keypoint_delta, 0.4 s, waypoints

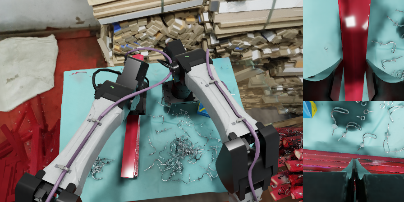R 44 677 277, -5 100 1, 11 2 -99, 0. L -65 670 254, 3 91 41, 100 0 -5, 39. Camera 764, -1 92 38, 100 1 0

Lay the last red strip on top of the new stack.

R500498499500501499500501499 L499500502486498506510498502
